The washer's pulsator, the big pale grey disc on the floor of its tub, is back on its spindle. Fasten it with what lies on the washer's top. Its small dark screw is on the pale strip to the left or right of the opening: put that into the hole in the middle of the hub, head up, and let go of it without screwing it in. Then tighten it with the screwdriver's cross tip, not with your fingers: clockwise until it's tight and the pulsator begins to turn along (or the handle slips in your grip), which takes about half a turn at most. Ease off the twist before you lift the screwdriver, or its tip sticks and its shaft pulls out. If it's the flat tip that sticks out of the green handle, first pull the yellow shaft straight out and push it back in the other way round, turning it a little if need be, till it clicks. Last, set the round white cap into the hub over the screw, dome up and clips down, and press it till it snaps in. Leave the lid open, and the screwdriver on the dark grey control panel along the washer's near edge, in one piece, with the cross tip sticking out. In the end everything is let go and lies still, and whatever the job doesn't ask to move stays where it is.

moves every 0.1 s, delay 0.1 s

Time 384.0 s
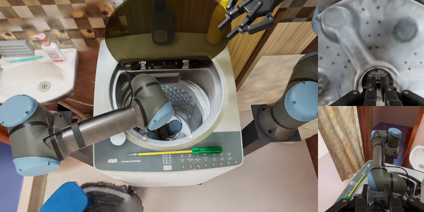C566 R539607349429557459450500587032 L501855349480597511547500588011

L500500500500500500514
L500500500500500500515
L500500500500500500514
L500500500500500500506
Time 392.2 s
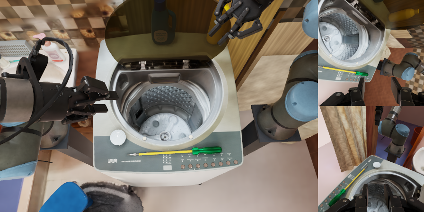C566 R532614348438565456435489576032 L469617305563571532563429532048

R468533488519475498500
R466537484520471499500
R464540479522468499500
R464543475522465499500
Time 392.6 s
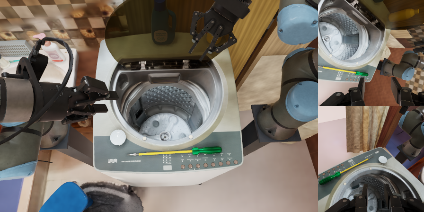C566 R520628342455577455414475544032 L469617305563571532563429532048

R464545471523462499500
R466547468522460499500
R467548464522458499500
R470549461522456499500
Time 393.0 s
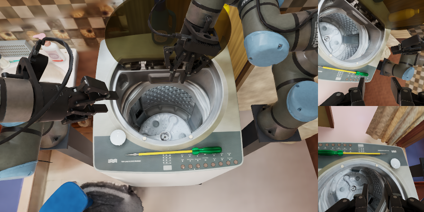C566 R508643333474588461405470496032 L469617305563571532563429532048

R473548458521455499500
R476547457520455499500
R479545457518456499500
R482543457517456499500
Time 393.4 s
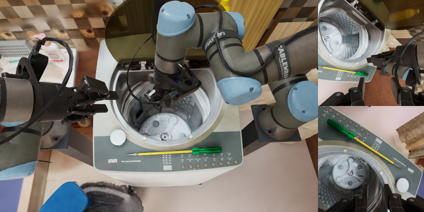C566 R498662315495598479428482433032 L469617305563571532563429532048

R485540457516458498500
R488537459515461498500
R491534462514464498500
R493529466512468498500
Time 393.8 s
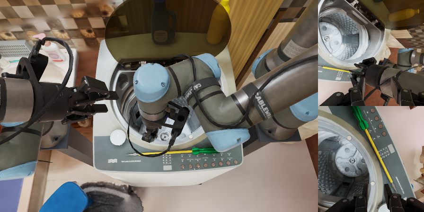C566 R493677301503600498471499404032 L469617305563571532563429532048

R494524470510472498500
R496519476508478498500
R498514482506484498500
R499508489503490499500
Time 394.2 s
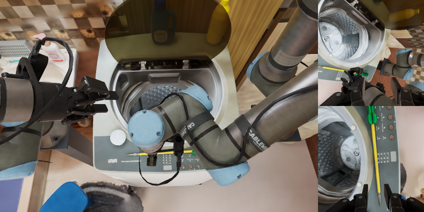C566 R492684291504599511501511401032 L469617305563571532563429532048

R500504495501496499500
R500501498
hold
hold
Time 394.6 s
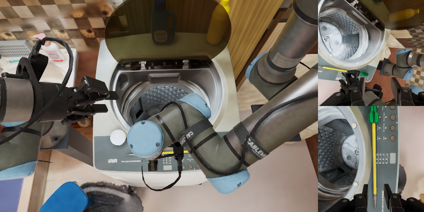C566 R492685290505599512504512401032 L469617305563571532563429532048

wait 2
R505513500
R519541504
R533563509
R533557510500499501500
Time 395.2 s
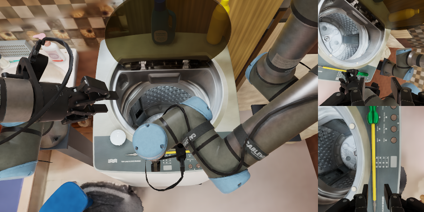C566 R498697291505599512504512401032 L469617305563571532563429532048

R518529506
R505508502
hold
hold
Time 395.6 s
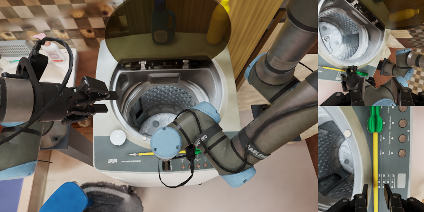C566 R502704293504599512505511401032 L469617305563571532563429532048

hold
R500505500
R501509501
R501512501501501500500
R502511502
R501509501
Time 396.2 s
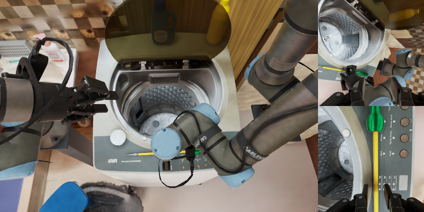C566 R502708293504599513504512401032 L469617305563571532563429532048

R501508501
R500508501
R501506501
R500503501500500499468
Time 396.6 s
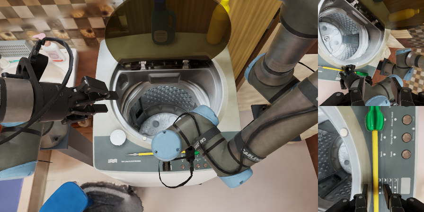C566 R502711293504599513504512401032 L469617305563571532563429532048

R500501501500500500468
R500501500500500500470
R500500500500500500486
R500500500500500500492
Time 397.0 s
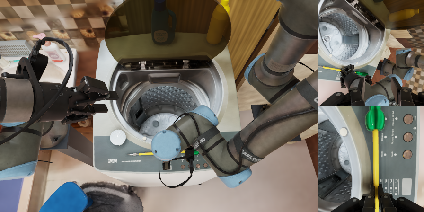C566 R502711294504599513504512401008 L469617305563571532563429532048

R500500500500500500492
R500500500500500500492
hold
hold
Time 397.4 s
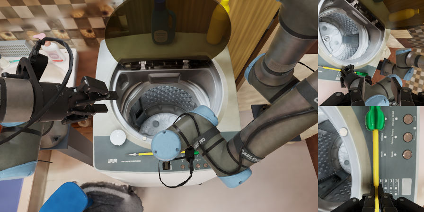C566 R502711293504599513504513401008 L469617305563571532563429532048

hold
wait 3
R500494499
R500488499
R500483498
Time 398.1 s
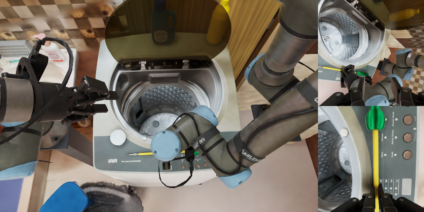C566 R503710294504599513505513401008 L469617305563571532563429532048

R500483497
R500488497
R500494498
hold
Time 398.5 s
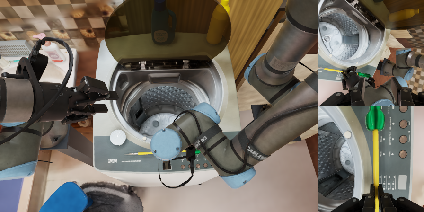C566 R503705293504599513505513401008 L469617305563571532563429532048

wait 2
R499498500499501501492
R499497502498505502492
R498495504497512503492
R498494507495518504492
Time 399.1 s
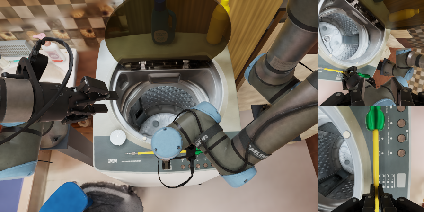C566 R502704293503599511498511401008 L469617305563571532563429532048

R498491508494523506492
R498489510492527507492
R497487511491531507492
R497486513490534507492
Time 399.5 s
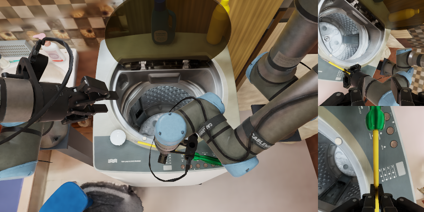C566 R501701296498600503471502404008 L469617305563571532563429532048

R497485514489535507492
R498484514488536507492
R498483515487535506492
R499483514487534505492
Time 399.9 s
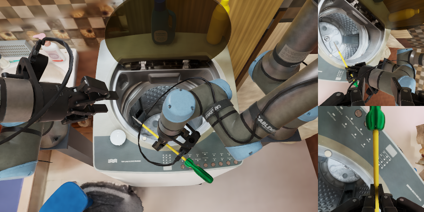C566 R500694301486599490429483432008 L469617305563571532563429532048

R499483514487532504492
R499485513488529504492
R500486512489525503492
R500489510491520502492
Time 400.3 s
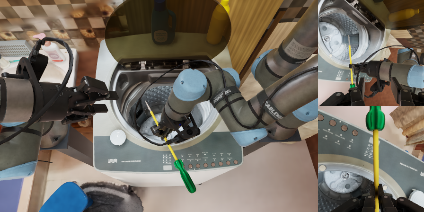C566 R500688306476595482410471466008 L469617305563571532563429532048

R501491507493515501492
R501495505496509501492
R501498502498504501492
hold
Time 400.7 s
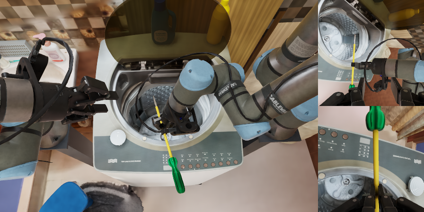C566 R500686307472594479407468481008 L469617305563571532563429532048

hold
hold
hold
R500500502500502500492
R500497503498505500492
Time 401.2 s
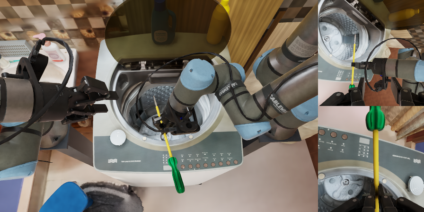C566 R500686307472594479407468482008 L469617305563571532563429532048

R500494506495511501492
R501490507491516501492
R502487510489521502492
R502483511487524502492
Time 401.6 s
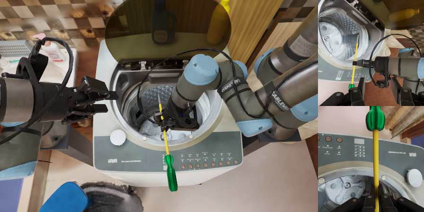C566 R500683310467591476406466502008 L469617305563571532563429532048

R503481513485527502492
R504480514483528502492
R505479516481529502492
R506478516480529502492
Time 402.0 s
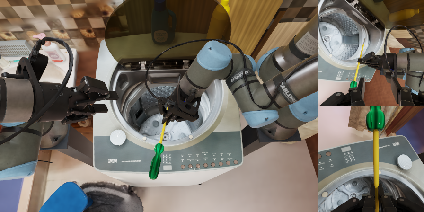C566 R501677314457586472413468536008 L469617305563571532563429532048

R507478516479529501492
R508479514480527501492
R508480514480525501492
R509481512482522501492
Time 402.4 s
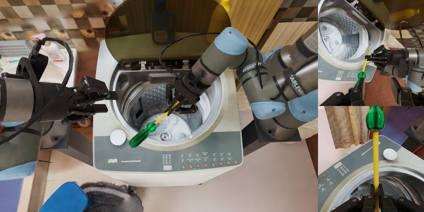C566 R504668321443576469436483575008 L469617305563571532563429532048

R508484511483519500492
R507486509486515500492
R505490507490511500492
R504493504494507500492
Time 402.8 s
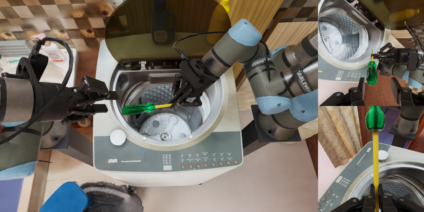C566 R507663324437570467453498588008 L469617305563571532563429532048

R502497502497503500492
hold
hold
hold
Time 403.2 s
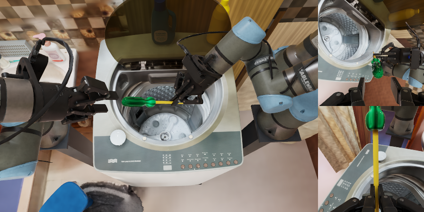C566 R507662325436569467455501589008 L469617305563571532563429532048

hold
L508507503501502501500
L526524510504505503500
L540539518506508504500
L536538518505507504500
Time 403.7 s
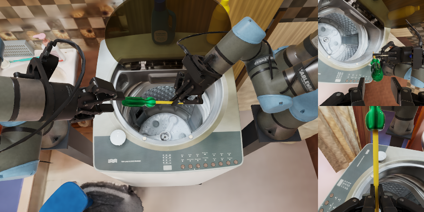C566 R507662325436569467455501589008 L474622307563571531566430527048

L518520511502504502500
L505506503
hold
hold
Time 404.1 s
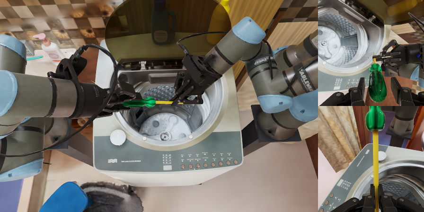C566 R507662325436569467455501589008 L481629311563572530569431522048

hold
L499500500500500500460
L499500500500500500460
L500500500500500500460
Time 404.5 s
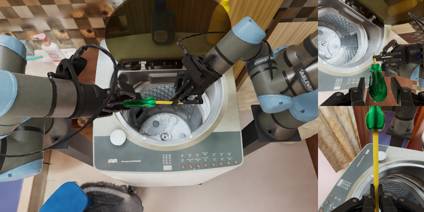C566 R507662325436569467455501589008 L481629311563572530569431522031

L500500500500500500469
L500500500500500500473
L500500500500500500473
L500500500500500500473
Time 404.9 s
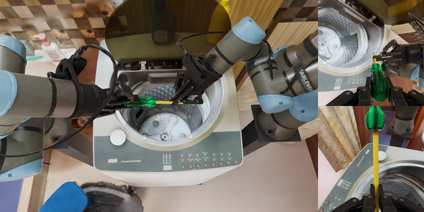C566 R507662325436569467455501589008 L481629311562572530569431522027

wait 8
R501501500
R502502500
R502503501
R503505501
R507509503
R510512505
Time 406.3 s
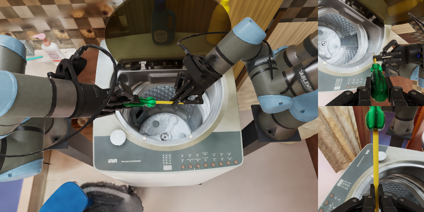C566 R508663325435569467455500589008 L481629311562572530569431522027

R512515506
R510512505
R510512504
R509510504
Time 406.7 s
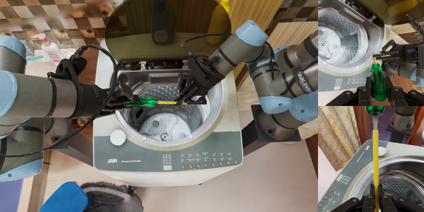C566 R512667327436569467455501589008 L481629311562572530569431522027

R508509504
R507508504
R507508503
R506507502
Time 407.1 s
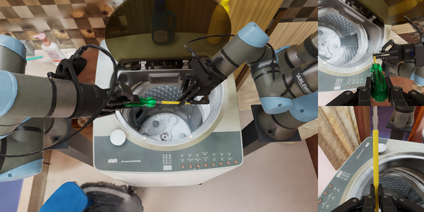C566 R514670328436569467455501589008 L481629311562572530569431522027

R506506502
R505506503
R505506503
R504505502
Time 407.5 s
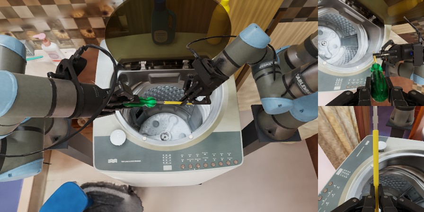C566 R516672329436569467455501589008 L481629311562572530569431522027

R504504501
R504504501
R504504502
R503504502
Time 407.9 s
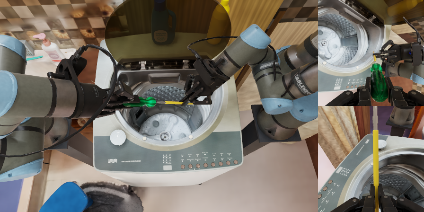C566 R517673330436569467455501589008 L481629311562572530569431522027

R503504502
R503504501
R503503501
R502503501
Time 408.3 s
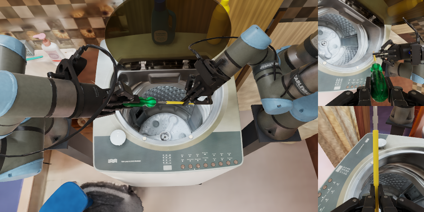C566 R518674330436569467455501589008 L481629311562572530569431522027

R502503501
R503503501
R503503501
R503503501
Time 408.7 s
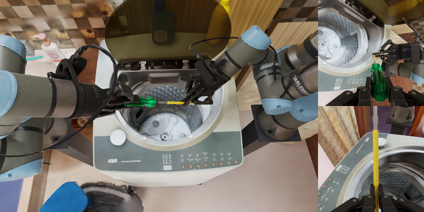C566 R518675330436569467455501589008 L481629311562572530569431522027

R502503501
R503503501
R503503501
R502502501
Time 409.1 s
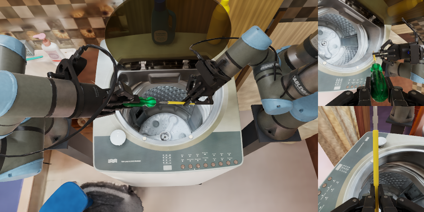C566 R519676331436569467455501589008 L481629311562572530569431522027

hold
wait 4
R501500500502499501492
R501500500503497502492
R500500500505495502492
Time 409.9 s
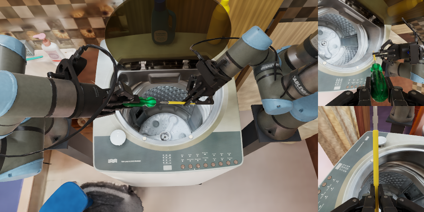C566 R519676331435569468454498589008 L481629311562572530569431522027

R500500500505494503492
R500500499507493503492
R500500499508491504492
R500500499509489504492
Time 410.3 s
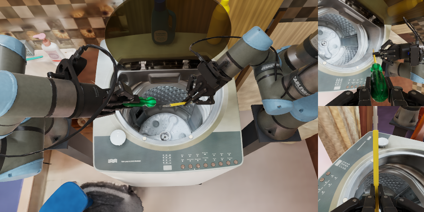C566 R519676331435569468448491585008 L481629311562572530569431522027

R499499500510488505492
R499499500511488506492
R499500500512487507492
R500500499513485507492
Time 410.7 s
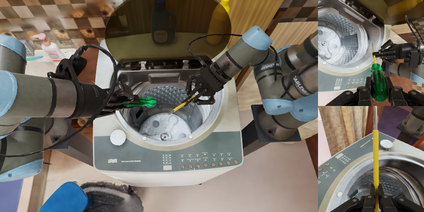C566 R519675331435569467436474572008 L481629311562572530569431522027

R501500499514484507492
R501500500515483507492
R499499500516483508492
R499500499517482509492
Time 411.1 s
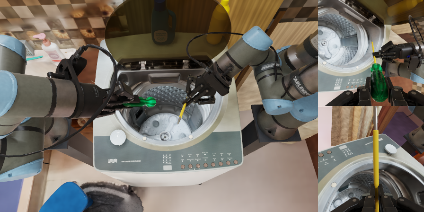C566 R519676330436569466426456551008 L481629311562572530569431522027

R499499499517481509492
R500500499518480509492
R500500500518480509492
R500500500518480509492
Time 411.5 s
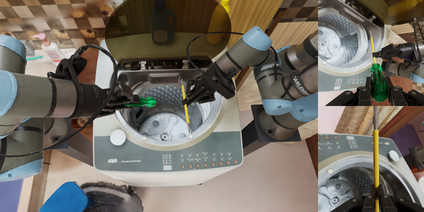C566 R519675330436569466423439520008 L481629311562572530569431522027

R501500500518479509492
R501500499519479509492
R500500500520479510492
R500500500520479510492
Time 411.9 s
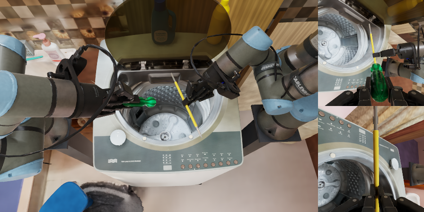C566 R519675330437569465429430488008 L481629311562572530569431522027

R500500500519478510492
R500500499519478510492
R500500500519479510492
R500500500520479510492
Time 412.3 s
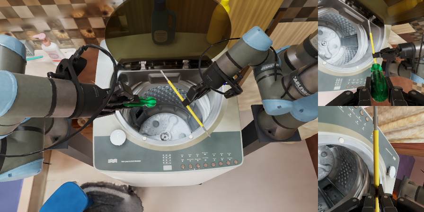C566 R519675330437570465450430449008 L481629311562572530569431522027

R500500500519479509492
R500500500519479509492
R500500500518480509492
R500500500518480509492
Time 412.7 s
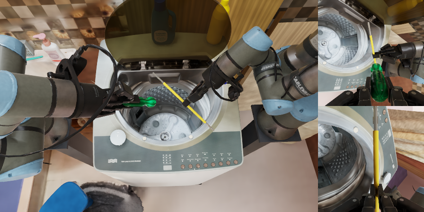C566 R519675330438571466475441423008 L481629311562572530569431522027

R500500500518481509492
R500500500517481508492
R499500500517482508492
R500500500516483507492
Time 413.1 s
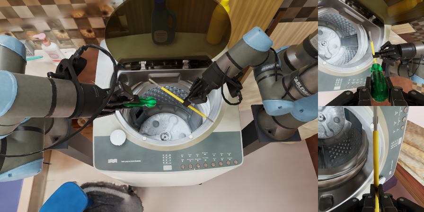C566 R519675330439571466501458409008 L481629311562572530569431522027

R500500500515484507492
R500500501514485507492
R500501500513485507492
R500500501512487506492
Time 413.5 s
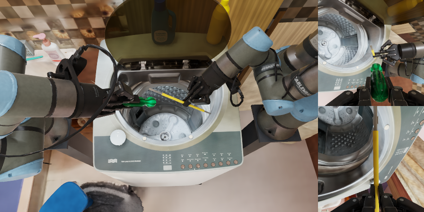C566 R519675330438572467523477405008 L481629311562572530569431522027

R500501500511488505492
R500500501511489504492
R499500500510490505492
R500499500508491504492
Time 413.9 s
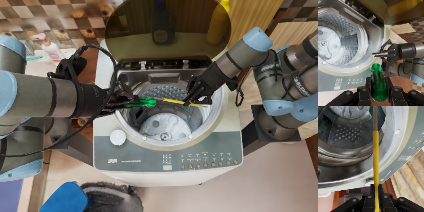C566 R519675331439572468538492408008 L481629311562572530569431522027

R500500500506493503492
R500500500505494502492
R499500500504496502492
R499500500502498501492
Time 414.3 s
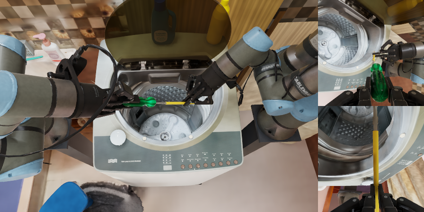C566 R519675330439572468545500411008 L481629311562572530569431522027

hold
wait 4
R499498499499500501492
R498496498498500502492
R497494497498501503492
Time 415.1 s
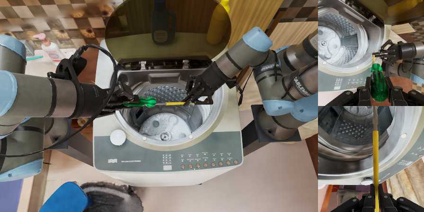C566 R518675330438571468546500411008 L481629311562572530569431522027

R497494497498501503492
R498496498
hold
hold
